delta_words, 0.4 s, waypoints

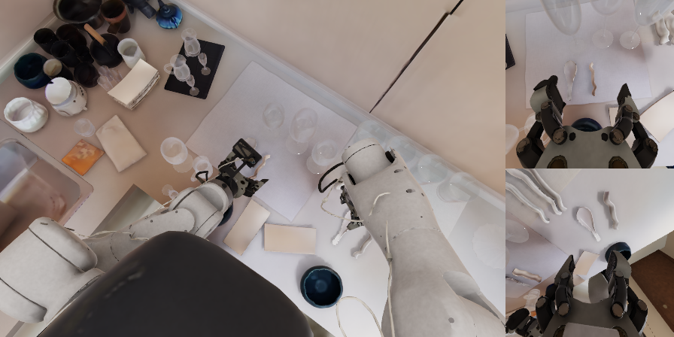R 253 820 103, 12 97 -21, 36 -24 -90, 61. L -5 845 231, 48 64 60, 74 7 -67, 97. Camera 955, 0 97 26, 100 0 0

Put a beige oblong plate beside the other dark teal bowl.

R left 64 down 30 near 22 tipnear 1 cw 13 tipright 1 open 34 L left 42 up 3 away 65 tipnear 1 ccw 18 tipright 1 close 11
